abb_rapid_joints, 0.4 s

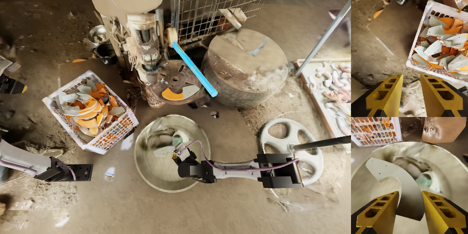R joints 90 120 60 6 33 37, 94 -49 139, 55 49 -68, 66 -75 0, 44. L joints 30 107 113 -85 17 54, 354 647 374, 32 -17 -93, -44 -90 1, 33. Camera 8 13 927, 35 -6 -93, -2 -100 6
T_ROB_R: MoveAbsJ [89.6,119.9,60.2,5.7,33.4,37.4], vmax, fine, tool0;
T_ROB_R: g_MoveTo 43.9;
T_ROB_L: MoveAbsJ [30.1,107.0,113.0,-84.5,17.5,53.9], vmax, fine, tool0;
T_ROB_L: g_MoveTo 33.3;

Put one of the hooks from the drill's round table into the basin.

T_ROB_R: MoveAbsJ [90.6,131.3,61.1,16.1,32.6,35.7], vmax, fine, tool0;
T_ROB_R: g_MoveTo 0.0;
T_ROB_L: g_MoveTo 33.9;
